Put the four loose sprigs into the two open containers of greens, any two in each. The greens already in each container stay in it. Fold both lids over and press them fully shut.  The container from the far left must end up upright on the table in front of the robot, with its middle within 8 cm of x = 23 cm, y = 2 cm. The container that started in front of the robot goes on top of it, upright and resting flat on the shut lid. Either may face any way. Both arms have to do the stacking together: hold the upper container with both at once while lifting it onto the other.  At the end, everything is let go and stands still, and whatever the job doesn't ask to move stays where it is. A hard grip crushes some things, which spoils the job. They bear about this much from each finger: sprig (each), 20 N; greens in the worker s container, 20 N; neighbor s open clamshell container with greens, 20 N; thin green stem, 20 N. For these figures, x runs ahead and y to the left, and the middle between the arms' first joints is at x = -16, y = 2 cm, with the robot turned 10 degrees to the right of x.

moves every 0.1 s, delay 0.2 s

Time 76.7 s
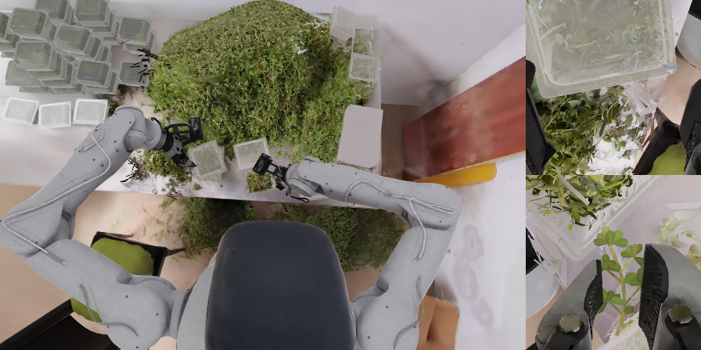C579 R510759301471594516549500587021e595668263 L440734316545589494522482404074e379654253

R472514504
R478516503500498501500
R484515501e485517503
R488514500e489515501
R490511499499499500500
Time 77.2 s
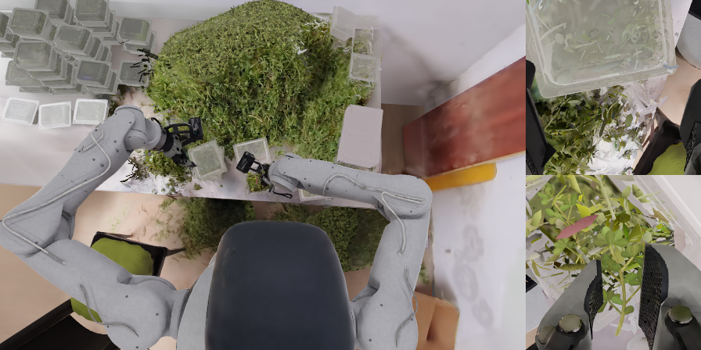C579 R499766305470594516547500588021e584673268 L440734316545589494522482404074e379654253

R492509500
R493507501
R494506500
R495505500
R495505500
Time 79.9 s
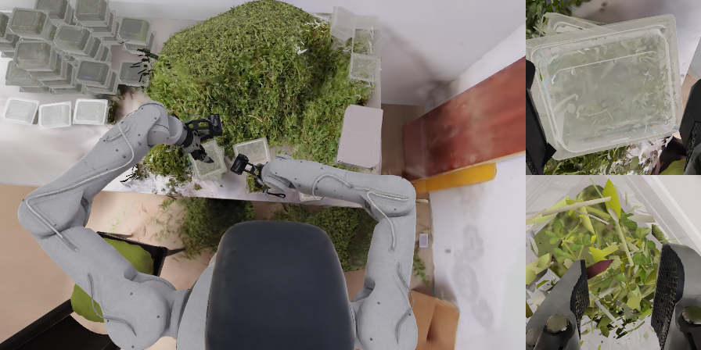C579 R495769304469594514545501589037e581676269 L457739322544589494522482404074e388656264

R516474502505493501500 L532509511e520515516
R522482501507489501506e529490490 L533510511
R526488499508486501506 L532511511
R528491498508484502507 L531511510
R529492499509484502505 L529511509
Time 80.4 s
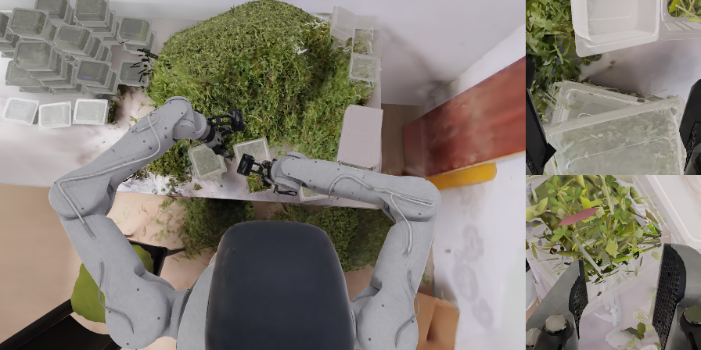C579 R502758304465592517530493595042e591669265 L473744327544589494522482404074e399661272

R530493499509484501507 L525514508
R529493498509484501505 L522517506
R528492498509484502506 L517520504
R529493498509484502500 L513522502
R529494499509485502505e527500475 L510525500e511519501
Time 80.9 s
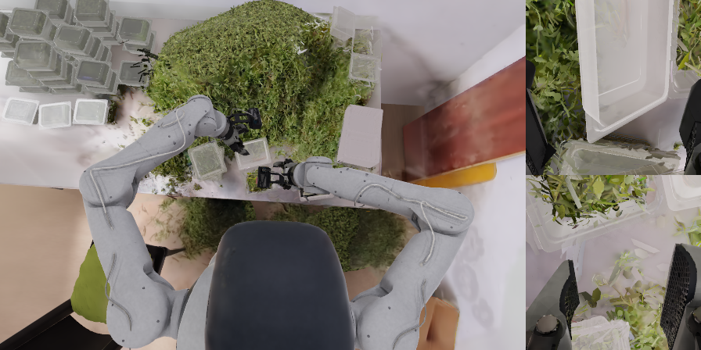C579 R516754303455587520496476597051e606665255 L486752330545589494521482404074e410667278

R528495499508485502500e524502475 L508527499e510520500
R527497498508485502500 L508526498
R527499498509484502500 L508525499
R528500498509484502500 L506516494
R529500500508485501500 L504507488
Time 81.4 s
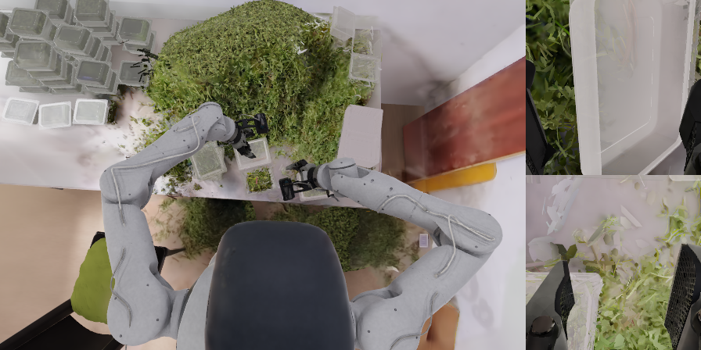C579 R528752301445582518467460586055e616664245 L490764330545589494522482404074e414673278

R529501500508485501500 L503492486
R528500501509485502500 L501483485
R528501500509485502500 L503476483
R528501501509484502500 L505473481
R527501501509484501500 L506475477e480494492
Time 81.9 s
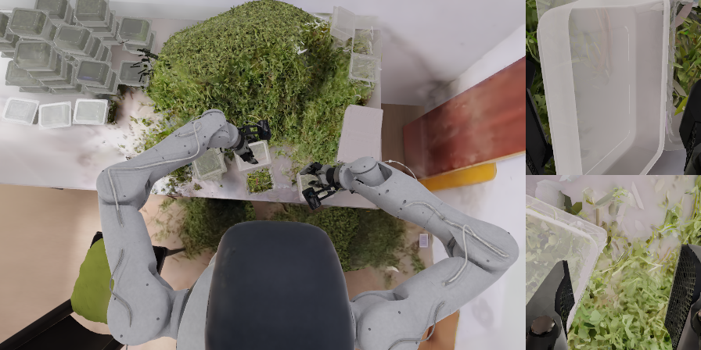C579 R540752299438577512446446564055e621664237 L492758322544589493522482404074e410672277

R528501501509485501500e505502490 L506478474e481496491
R527500500509485502500e505503491 L507484470
R527501500509485502500 L508488468
R527502499509484502500 L508493467
R527501499509484501500 L508497467
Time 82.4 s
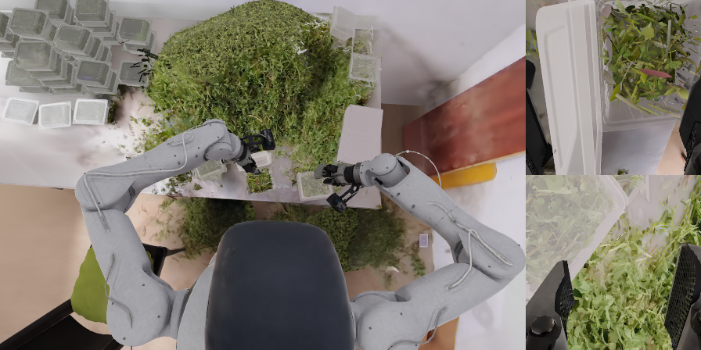C579 R551752299433574506433436539055e623664234 L495750309544589494522482404074e403669274

R527501500509484501500 L507505467
R526501500509484502500 L506510467e493513492
R525503500508484501500 L506517469e495517493
R524504498508484501500 L506520471
R516511499506488501500 L505521477
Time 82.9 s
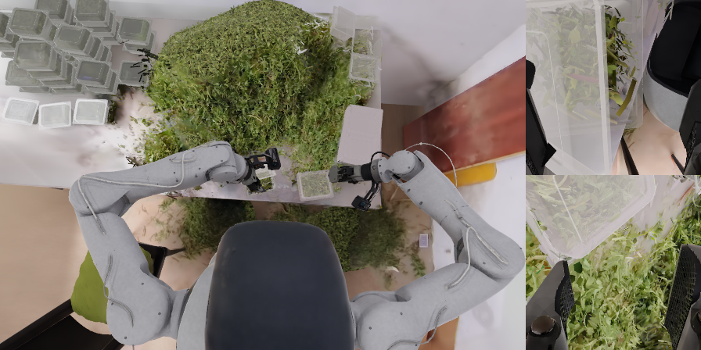C579 R565752297430571496429430503055e622665235 L499754292544589494522483404074e400672271

R509518499504492501500 L504522480
R498527497502496500500 L503519487
R493532497 L502516490
R493522496 L501509496
R498509497e498508501 L500509496
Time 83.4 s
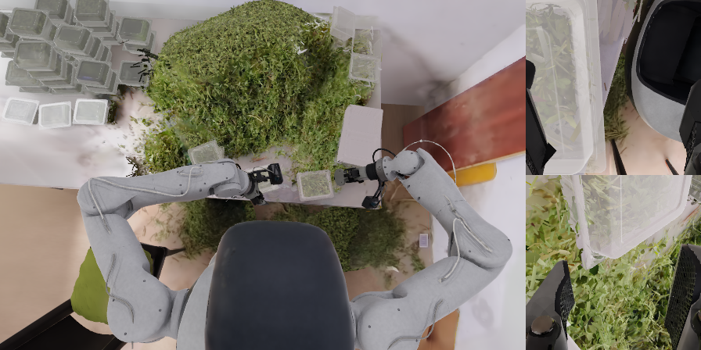C579 R566762297430571493429430492055e620668238 L500762285545589493522482404074e401677270

L501510497
L500508497
L500503499
L499498501
L499495501
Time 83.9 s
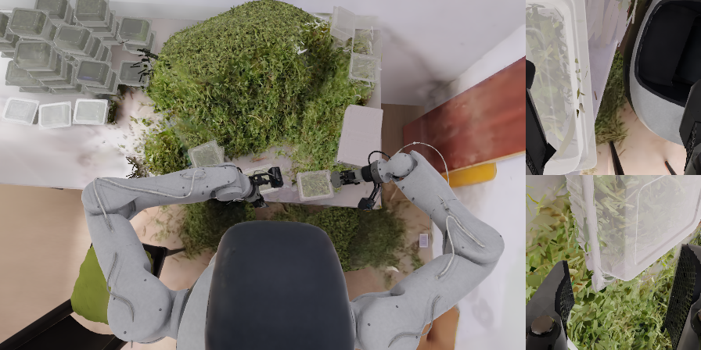C579 R566763296430571492429430492055e619670239 L501765284545589493522482404074e401678270

L498488501
L498484502
L498485502e493498496
L499488502e494500496
L499491501
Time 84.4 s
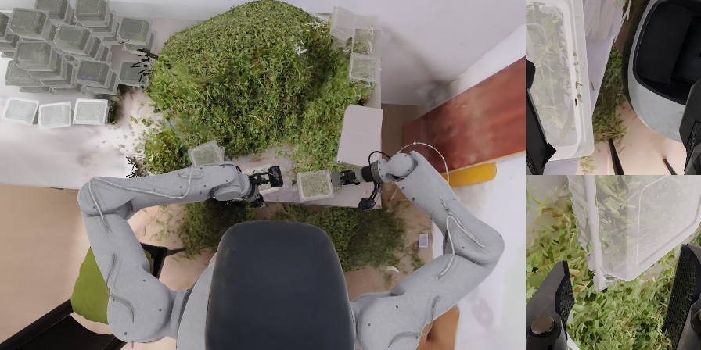C579 R566763296430571493429430492055e619670239 L500759284544589493521482404074e400677270

L499492501
L498493501
L499493502
L498493502
L498493502
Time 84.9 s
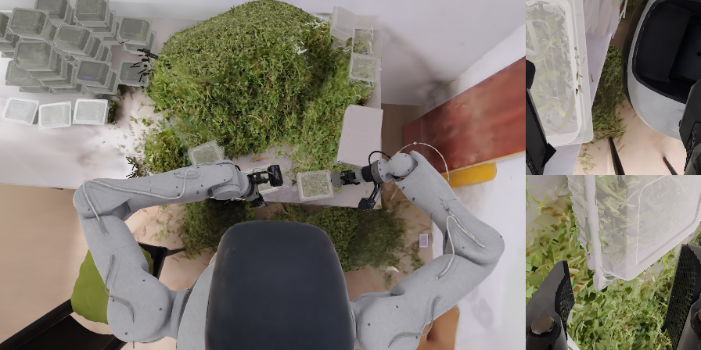C579 R566763296430571493429430492055e619670239 L500756284545589493521482404074e398676269

L499495501
L499497501
hold
hold
hold
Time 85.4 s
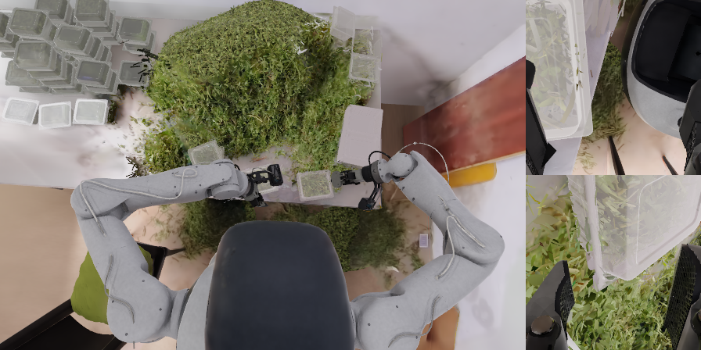C579 R566763296430571493429430492055e619670239 L499754284545589494521483404074e398675269

hold
L502500501502502499500
L503499502504505499500
L507499502508510498500
L510499502511514498500
L512499501512516498500
L512498502512516498500
L512498502512515497495
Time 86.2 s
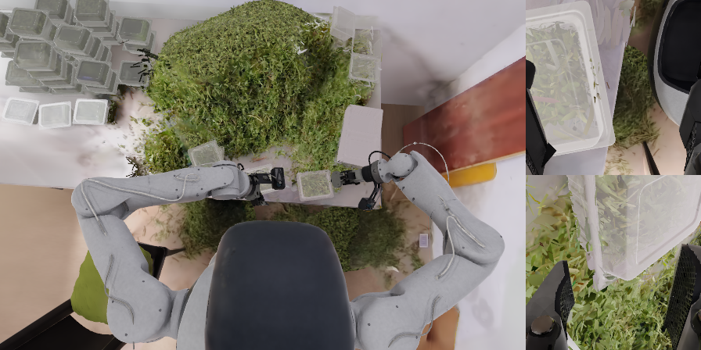C579 R566763296430571493429430492055e619670239 L503754286547588499503497400074e399675270

L512498502512515497495
L511499501512516498495
L511499501513516498500
L511499501513516498500e504504501
L511499500512516498500e504505501
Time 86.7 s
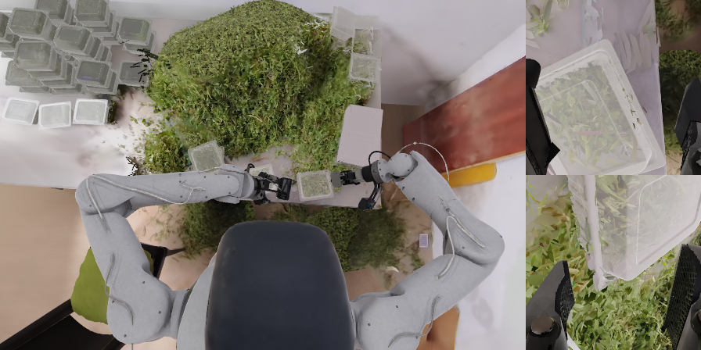C579 R566763296430571493429430492055e619670239 L509753288552585506474522406068e402674272

L513498501511515498500
L512499502512515498500
L511499502512516498495
L510500502512516498495
L511499503512515498495
